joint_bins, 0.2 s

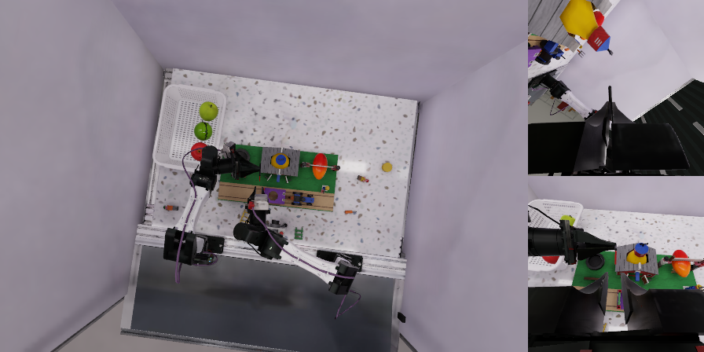R joints 73 101 88 -25 61 35, 265 78 248, 95 10 -30, 10 -99 0, 20. L joints -6 93 55 1 64 -102, 345 98 215, 27 -93 -27, 73 2 68, 4. Camera 274 52 1429, 4 1 -100, 13 -99 -1

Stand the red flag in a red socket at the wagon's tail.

128 128 128 128 128 128 54 128 128 128 128 128 128 0
